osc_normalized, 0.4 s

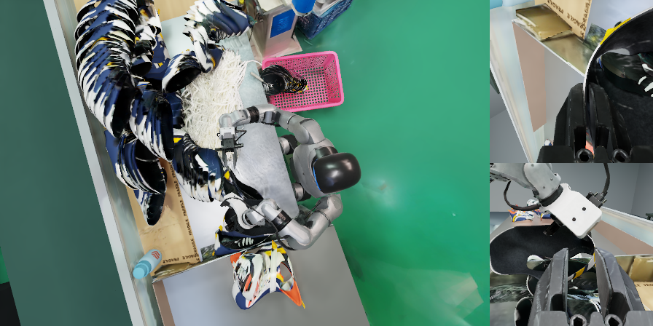R 309 -100 281, 18 95 25, 98 -20 5, 21. L 381 117 230, 67 24 -71, -69 -16 -70, 5. Camera 263 -59 1322, -1 -4 -100, -96 28 0

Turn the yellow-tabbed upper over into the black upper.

[-0.019, 0.018, -0.030, -0.063, -0.046, -0.009, 0.49, -0.018, 0.102, -0.114, 0.058, 0.075, 0.009, 1.00]
